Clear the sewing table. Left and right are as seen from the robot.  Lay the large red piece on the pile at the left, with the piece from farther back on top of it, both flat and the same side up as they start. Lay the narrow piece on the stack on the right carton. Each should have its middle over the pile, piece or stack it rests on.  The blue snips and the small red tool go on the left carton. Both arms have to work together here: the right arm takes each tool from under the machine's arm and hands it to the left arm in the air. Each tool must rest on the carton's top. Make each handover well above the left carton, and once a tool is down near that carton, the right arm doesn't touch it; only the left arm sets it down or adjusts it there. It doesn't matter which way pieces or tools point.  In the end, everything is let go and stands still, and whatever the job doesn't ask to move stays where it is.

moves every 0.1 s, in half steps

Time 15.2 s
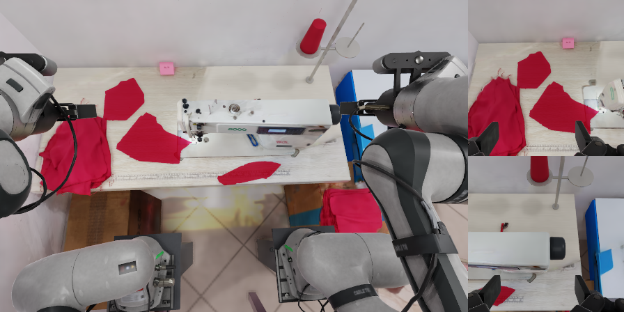C572 R584630327501587549600497503089e577585175 L413629319496586550600502506089e445583170

R489518497487476494460 L497534514494506501460
R479536492472454489460 L494568525488512503460
R469552491460434484460 L491596538481518504460
R468552494454424481468 L488612549479522504468
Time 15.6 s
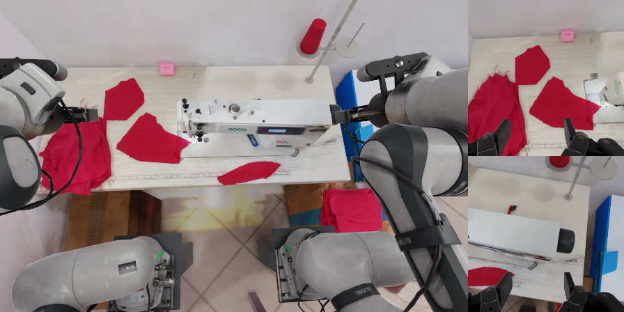C572 R581636324496592538597494525061e581581179 L413638321497589546600503501062e444579174

R470550497453418480478 L488616557477524505478
R472550500452416478487 L487616559477526505487
R473554498456412478500 L488616561477526505500
R472558496462408479500 L486614562477524505500
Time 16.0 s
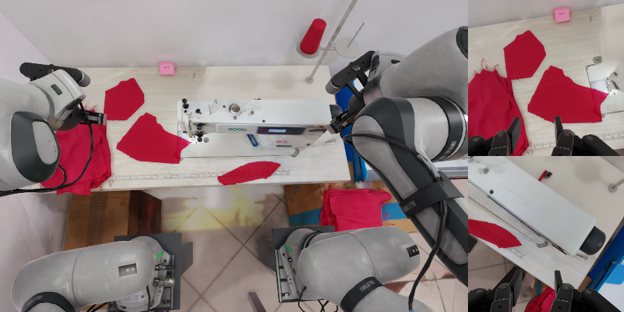C572 R574646322495599515577494564044e590571192 L412655326500593537599504490044e438567189

R469562491470402481500 L484612563477524505500
R468564486475398482500 L483610564475524506500
R464564480483394487500 L482610567475526506500
R462568476490392492500 L480612568475526506500
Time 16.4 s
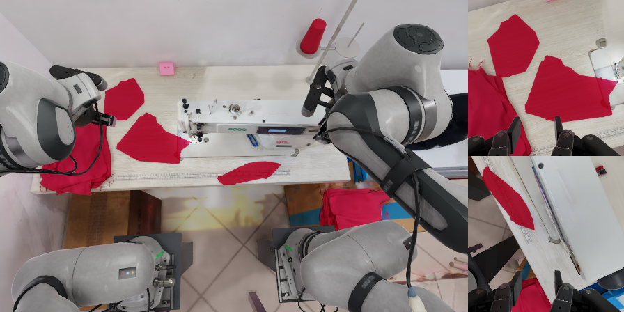C572 R568657320499600501535499594044e595566204 L410672332502597526598504479044e432558210

R459574471495392496500 L480614568478526506500
R455578471500390500500 L480616568478524506500
R451582473504390502500 L480616568478524506500
R447586474505390504500 L483616569477524505500
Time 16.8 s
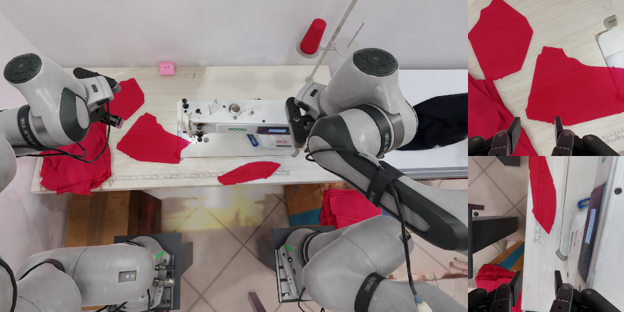C572 R562669315502600498481502598044e600565209 L408688338501599515594504467044e429556235

R446602472503390505500 L484618570477524505500
R443618471503390505500 L485618572479524504500
R451644473503412505500 L487622567480520502500
R459664478502434503500 L488624561485518502500
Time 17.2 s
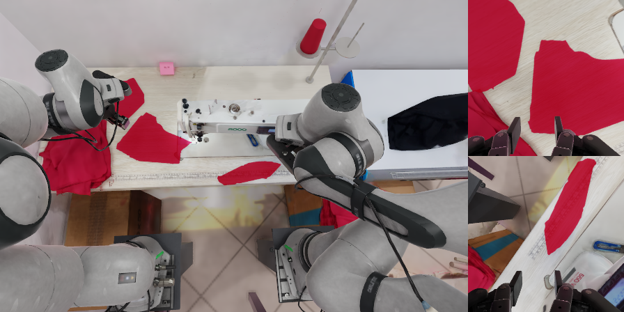C572 R554686310500600500436500577044e602564218 L406704344500600503590501457044e428560257

R472680484501460502500 L492614549491512501500
R484688489500476500500 L497602537496508500500
R496676498500488496500 L500580528
R507662503499492494500 L502562522
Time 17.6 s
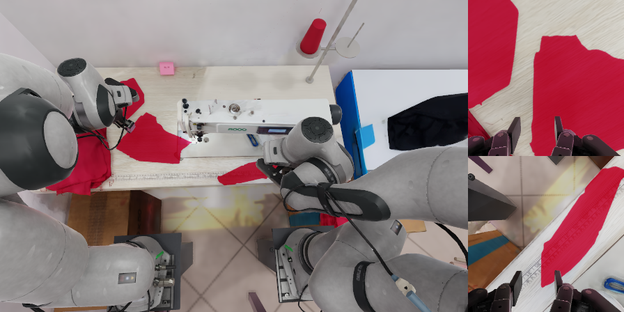C572 R548711306496600499427498568044e588557240 L405719347499600499589501454044e428567272

R512612512500496493500 L504536521
R517568520502496492500e376510596 L502518520
R518534529505496492500 L501504518
R510510529505498497500 L503500517
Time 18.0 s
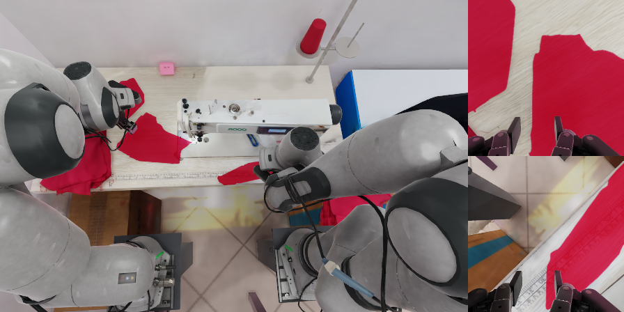C572 R550723305501600497426502568044e569557257 L405723348499600499589501454044e428569276

R504498526 L502498515
R499494522 L503500512
R497492518 L502500511
R497494514 L501502506
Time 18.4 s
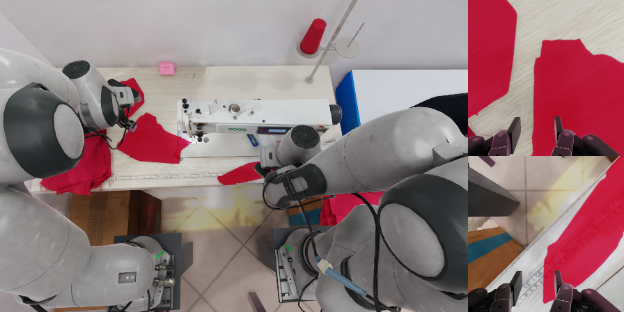C572 R551723307501600499426501568044e568557257 L406722349500600500588500453044e428569276

R497496507 L500502504
R497496502
R497498499
R496498498
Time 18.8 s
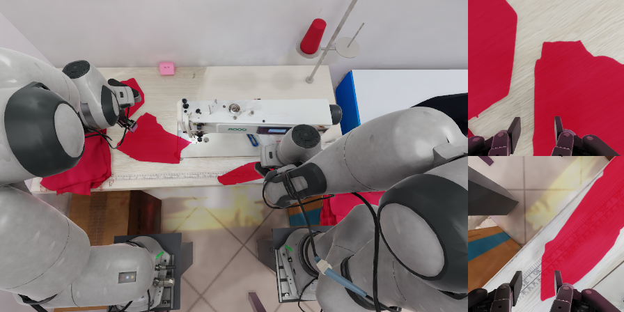C572 R550722308500600500426500567044e568557257 L406723350500600500588500453044e428569276

R496498498
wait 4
R501502502 L501502502
R506504506500498500500 L500504504
R508508509 L502508508
R511510514 L503510510
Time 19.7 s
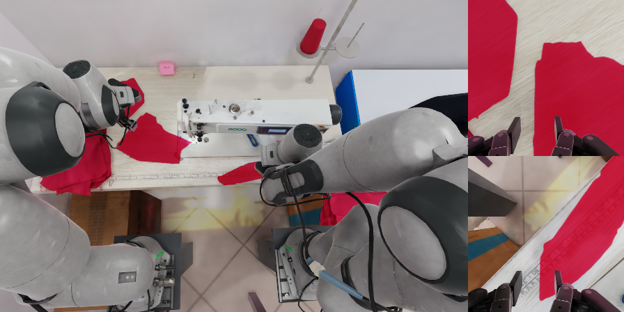C572 R550722308498600500426499568044e567557257 L406723350500600500588500453044e428569277

R513514518 L503512512500502500500
R514516519501494495500 L503512512
R515522517500494493500 L501516509
R515528514500496493500 L500518504
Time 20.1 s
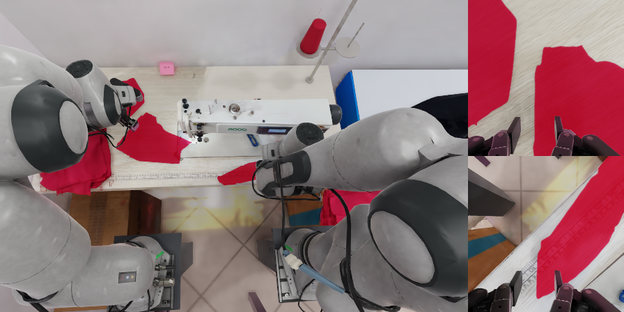C572 R550723310497600500426498567044e564558258 L406724352500600500588500453044e428571279

R515532510500498493500 L499522503
R514534508499498494500 L498522501
R513536506499496494500 L499522503
R510536505499496494500 L499522503
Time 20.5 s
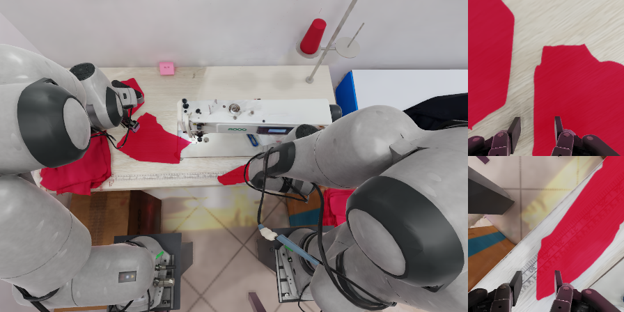C572 R551725310498600501425498566044e559560261 L406727352500600500588500453044e428572281

R510538505499498494500 L499522503
R507538503497498495500 L499522503
R505538501 L499522503
R504538502 L498528501
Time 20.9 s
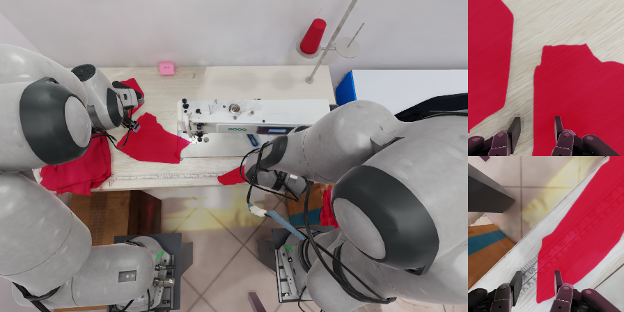C572 R552728311498600501425498566044e556561265 L406728352500600501588500453044e428573281

R500500500500500500500 L500500500
R500500500
hold
R499502494
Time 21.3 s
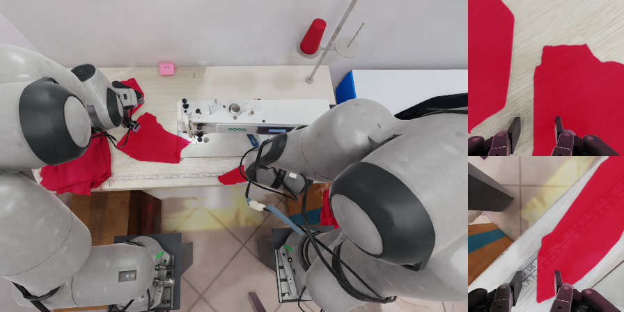C572 R552728312498600502425498566044e556562266 L406728352500600501588500453044e427573281

R498506492497500499460 L499500498500500500460
R498510492497500499460 L499500498500500500460
R498510492497500499460 L501502497500500500460
R498512492497500499469 L500504496500500500469
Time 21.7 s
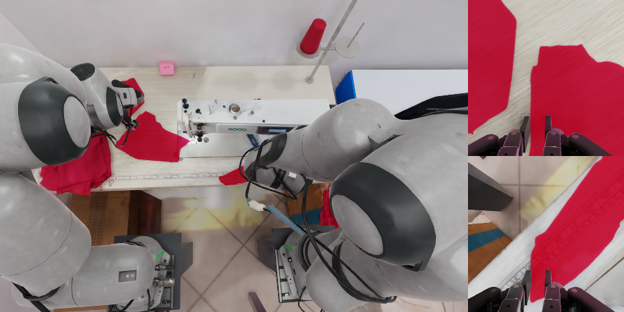C572 R552728312498600503425497566016e556562266 L406728353500600501588501453017e427573281

R500512488497500499479 L500506493498500501478
R502514487497500499489 L502506492497500499488
R502514487497498499491 L502504492497500499491
R502514487496498498491 L502504492497500499491
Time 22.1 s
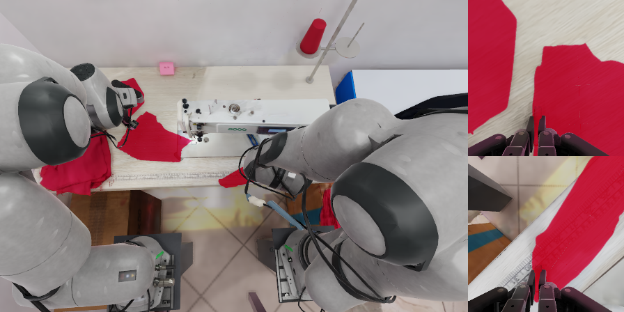C572 R552728312498600503425496566009e557562266 L406728353500600501588501453009e427573281

R503514489496498498491 L502504492498500501491
R501512490 L502504492
R501512490 L502504492
R536498459482522497491 L493450492
R570484427466546497491 L485394490
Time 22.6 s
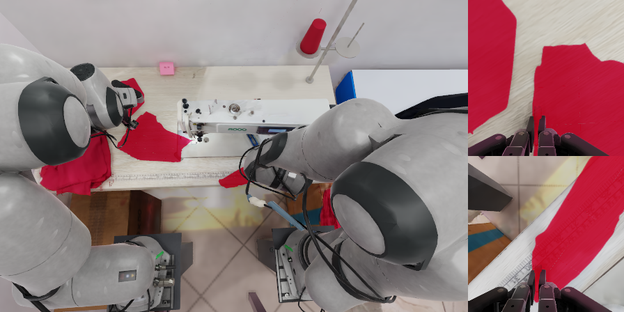C572 R553728312498600502426498567009e558561265 L406727352500600501588500453009e427572280

R605470392451568497491e633464426 L460350473498502501491
R631458357442584497491e670462402 L438316456500504500491
R651452336440594497491e681464386 L413318426503506501491
R661446333441596496491e670472376 L399334400502510499491
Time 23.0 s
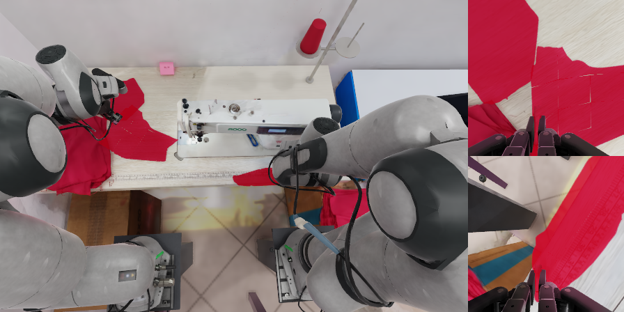C572 R571726299500598479450519585009e569559261 L396707349500600500587500451009e426564266

R658450348451590497491e642482386 L389358382502514499492
R646458374463580497491 L385376380500516500492
R636476397473566493491 L378410399501526502492
R637488405476558491491 L372438416501534502492
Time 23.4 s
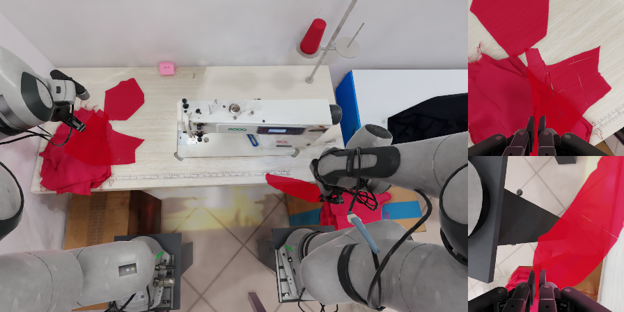C572 R595722280489592462486536592009e585557251 L377692334501600501583500444009e423558250

R646502414481550488491 L377490451501546502492
R659512415485544486491 L380530479499552503492
R667528413491532485491 L401560518498558501492
R673540414497526483491 L412580551499558503492
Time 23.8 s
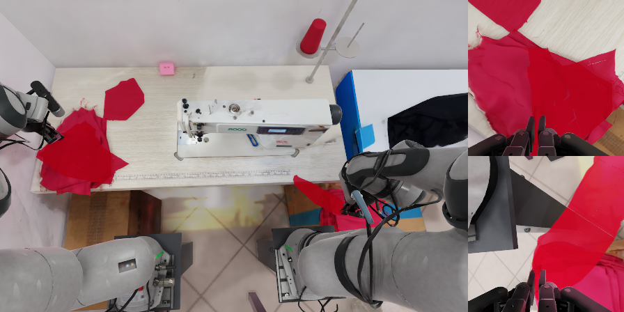C572 R615723269483591462510539591009e588559256 L361696328502600501566500424009e420559252

R669552421504518484491 L436586572499558503492
R667558425504514484491 L455584584499556503492
R656566434507506484491 L476570587501552502492
R646572444509502488491 L487556587502548503492
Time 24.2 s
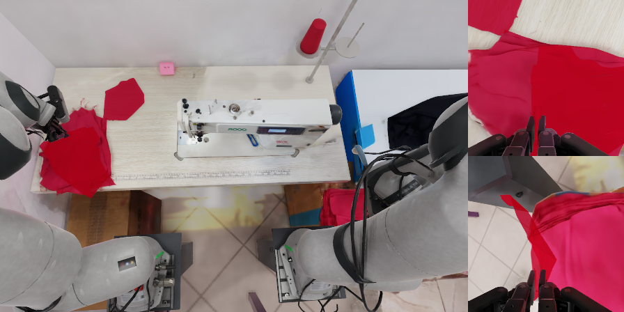C572 R638731259487594470520533592009e595565271 L357709336501600499542498409009e415566268

R626574454511500491491 L493546586504544502492
R612574460510500494491e631566505 L497540584504542502492
R586566464508500498491e615558489 L500538584504542500492
R564560466 L499538583504542500492
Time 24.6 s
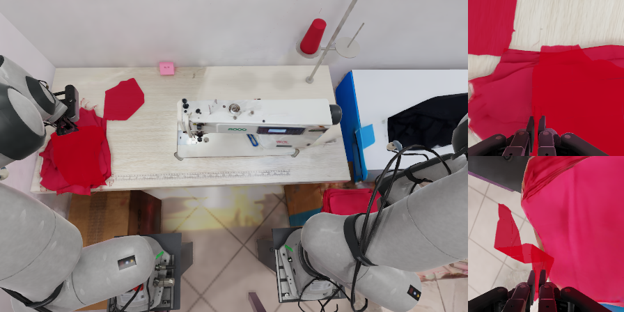C572 R653741252489596475523527594009e611574274 L360717346501600498520498402009e413572277

R540540478 L493524565505528501492
R525526494 L487508545505516501492
R514514508 L484496531505508501492
R509508511 L483486522505504501492
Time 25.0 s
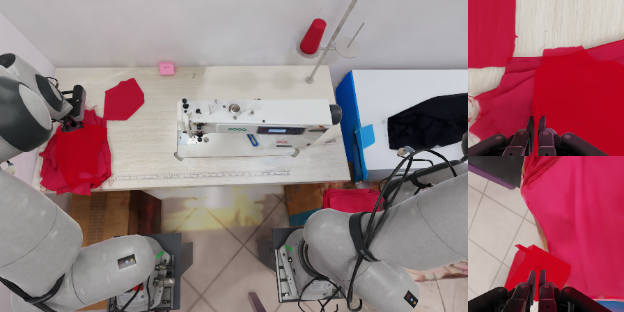C572 R655745249489596475522527594009e618578273 L361721350501600498511498401009e412576281

R509504506 L485482521
R509502504 L486482520
R508502502 L490484515
R505502501 L496490509
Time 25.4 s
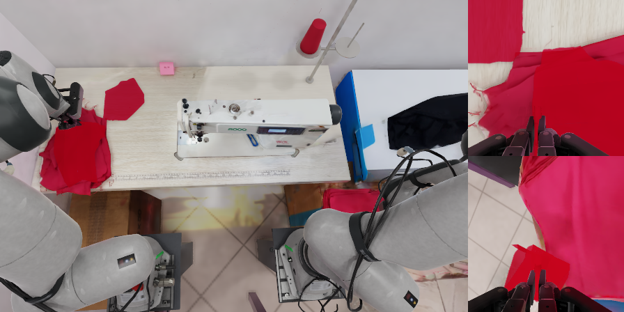C572 R656745250490596475521526594009e618578273 L359720353500600500510500401008e411576281

L499494503
L503496501
L503496498
L503496498
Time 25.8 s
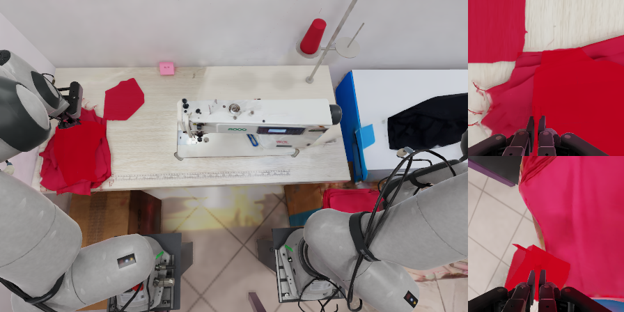C572 R657745250490596475521527594009e618578273 L359720353500600500510500401008e411576281

L501496497
L501496497
L501498497
L502498496
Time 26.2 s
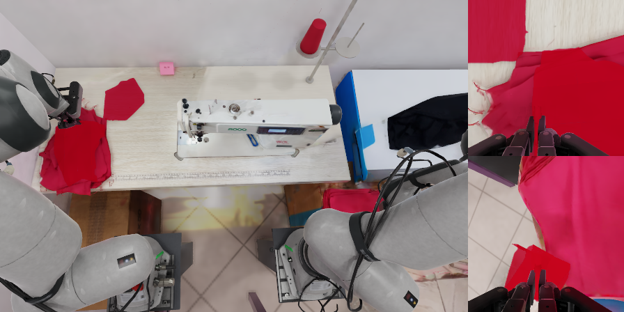C572 R657745250490596475522527594009e618578273 L359719353500600500510500401008e411576281

L502498496
L502498496
L502500496
L502500496
L502500496
L502500496
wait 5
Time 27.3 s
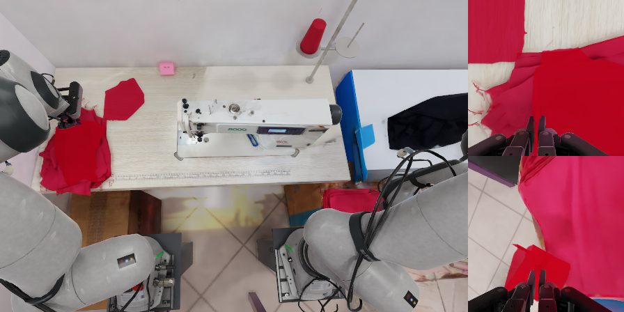C572 R656745250490596475522527594009e618578273 L359719353500600500510500401008e411576280

R522488478505524492491
R541476456510550485491
R556468438514572480491
R565460433516584476491
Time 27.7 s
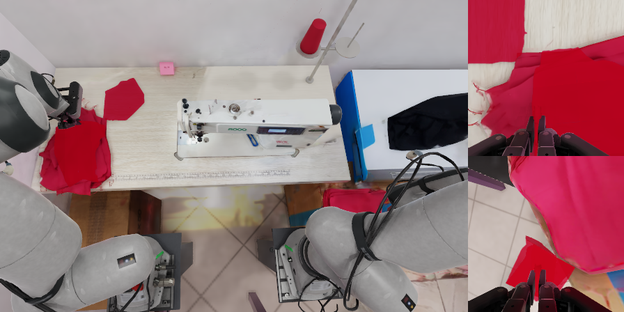C572 R662744243492598479545522587009e621578268 L359719353500600500510500401008e411576280

R557460447517590478491
R549462466515594479491e499470426
R536470485513598483491
R527476498511600487491
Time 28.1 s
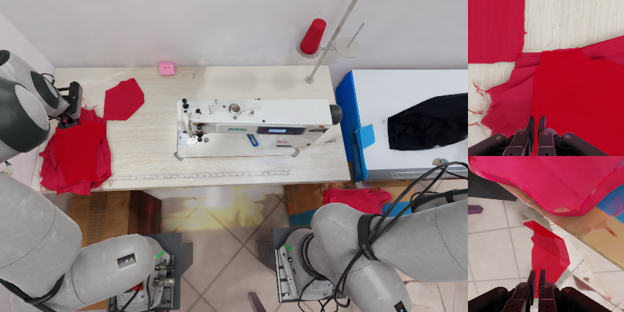C572 R671741235495599488582511557009e624575258 L359719353500600500510500401008e411576280

R522482505510600489491
R520486509511600491491
R518488510512600493491
R518490506513600494491
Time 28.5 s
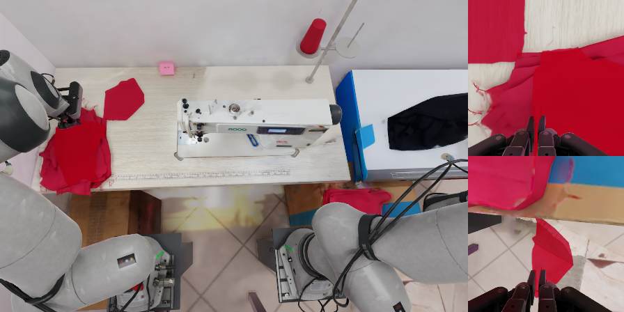C572 R675739233498600492599502510009e624575257 L359719353500600500510500401008e411576280

R519490505511600495491
R519492505511600495491
R516496507510600497491e500502504
R513498506508602498491e502504511
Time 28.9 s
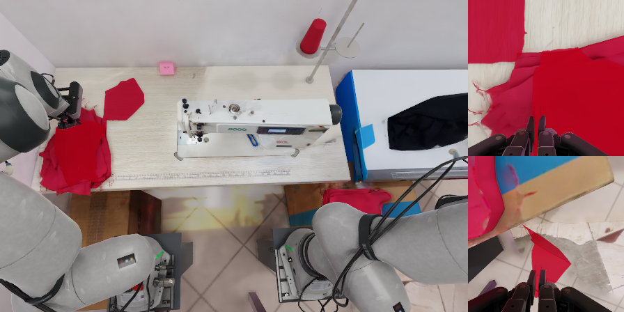C572 R678738233501600497592498460009e624575256 L359719353500600500510500401008e411576280

R508502509506602499491
R507504512507602500491
R505506516505602501491
R504506519504602502491
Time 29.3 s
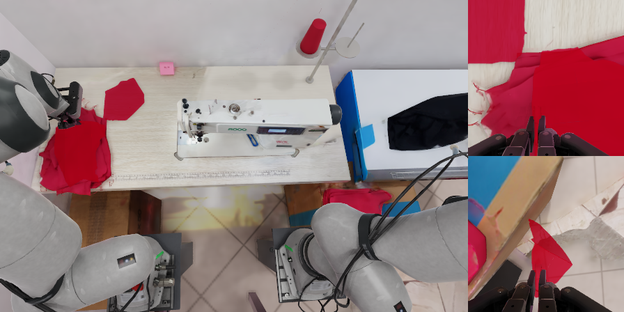C572 R679738234501600498560498420009e624576258 L359719353500600500510500401008e411576280

R505506520503600501491
R505506520503600501491
R505506520503600501491
R506506517503602501491
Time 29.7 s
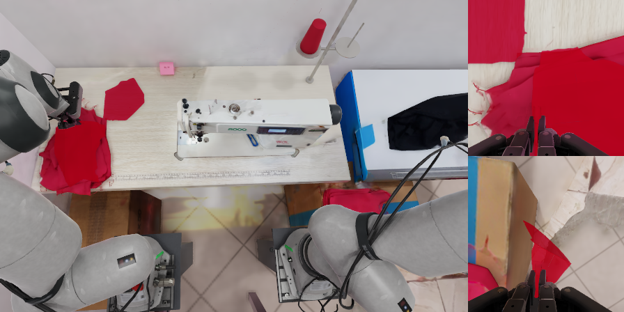C572 R680739236501600498512498401009e624578263 L359719353500600500510500401008e411576280

R506504513503572501491
R505502511504542502491
R501502509504520502491
R501500509504510502491
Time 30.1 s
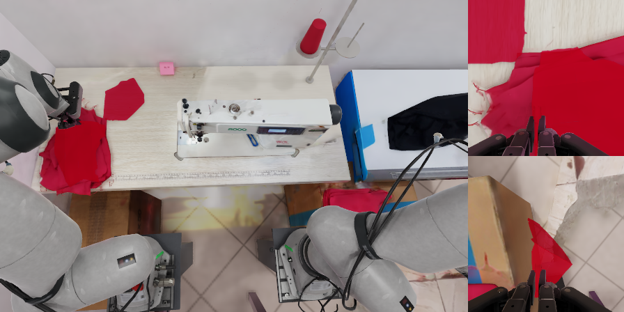C572 R681739236501600498490498401009e624579266 L359719353500600500510500401008e411576280

R500500507504506502491
R499498510
R501498509
R500500507
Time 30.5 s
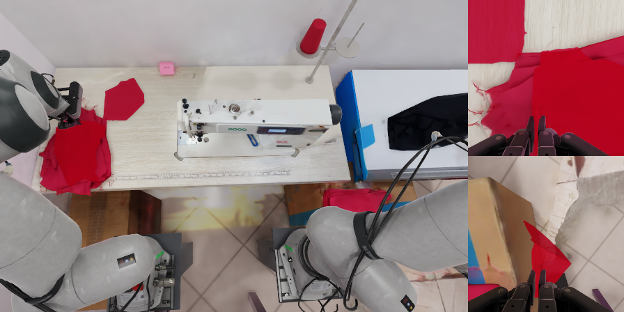C572 R681739237500600499487499401009e624579267 L359719353500600500510500401008e411576280

hold
hold
hold
hold
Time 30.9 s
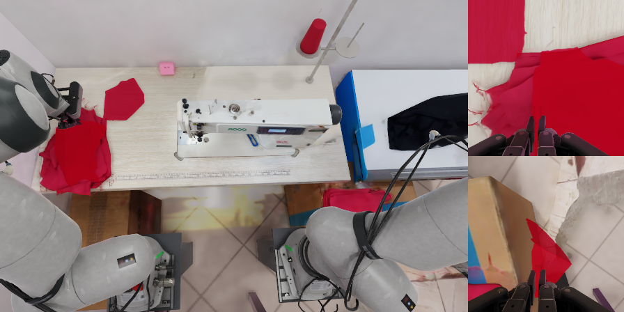C572 R681739237500600499487499401009e623580268 L359719353500600500510500401008e411576280

hold
hold
hold
hold
